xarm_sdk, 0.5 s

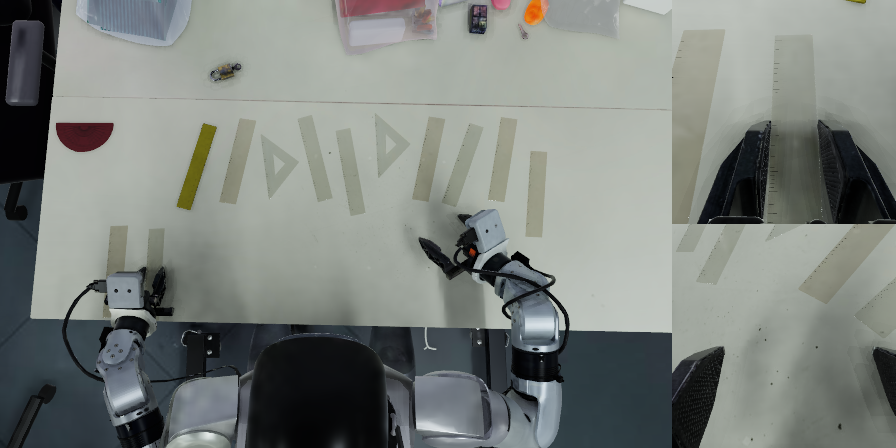R 232 -202 46, 60 52 -61, 46 -85 -27, 84. L 172 297 10, 78 -3 -63, -4 -100 0, 27. Camera 135 -2 857, 14 -2 -99, -2 -100 2
right.set_servo_cartesian([232.1, -202.0, 45.7, -156.3, -48.4, 10.4])
right.set_gripper_position(850)
left.set_servo_cartesian([171.7, 297.4, 9.9, 179.9, -51.1, -2.0])
left.set_gripper_position(272)

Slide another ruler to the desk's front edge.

right.set_servo_cartesian([232.0, -201.9, 45.7, -156.3, -48.4, 10.4])
left.set_servo_cartesian([164.1, 299.5, 6.2, 179.1, -49.6, -0.7])
left.set_gripper_position(234)
